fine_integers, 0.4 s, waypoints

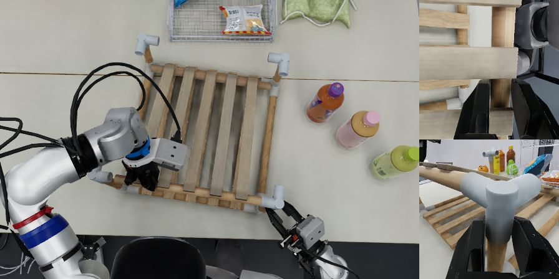R 165 -183 120, 77 64 -3, 63 -77 -11, 21. L 200 60 157, -45 -19 -87, -89 13 43, 18. Camera 75 -54 947, 26 0 -96, 1 -100 0
16525,-18341,12039,-18506,-5584,-17301,2134,19955,5965,15711,17953,-19488,-2336,1815

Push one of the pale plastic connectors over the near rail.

16706,-17086,12335,-19441,-6646,-17147,1514,19920,6027,15661,17994,-19350,-2356,416
